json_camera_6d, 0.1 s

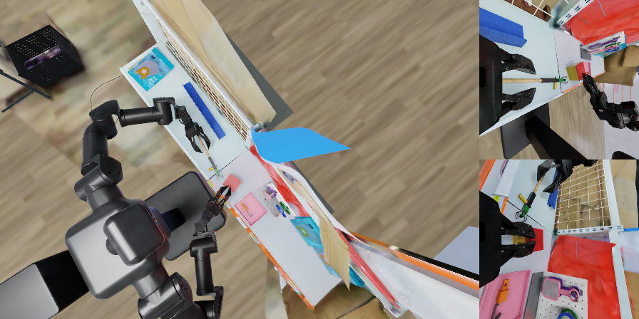R -61 154 1107, 55 -73 40, 82 58 -6, 8. L -200 -55 1171, 37 75 55, -88 47 -6, 39. Camera 1194, 0 -12 -99
{"right": {"position": [-0.061, 0.154, 1.107], "rotation": [0.181, -0.359, -0.916, 0.815, 0.575, -0.064], "gripper": 0.008}, "left": {"position": [-0.200, -0.055, 1.171], "rotation": [0.303, 0.464, -0.833, -0.880, 0.472, -0.057], "gripper": 0.039}}

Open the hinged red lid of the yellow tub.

{"right": {"position": [-0.061, 0.154, 1.107], "rotation": [0.180, -0.360, -0.915, 0.816, 0.574, -0.066], "gripper": 0.003}, "left": {"position": [-0.206, -0.068, 1.171], "rotation": [0.317, 0.499, -0.806, -0.880, 0.472, -0.054], "gripper": 0.041}}
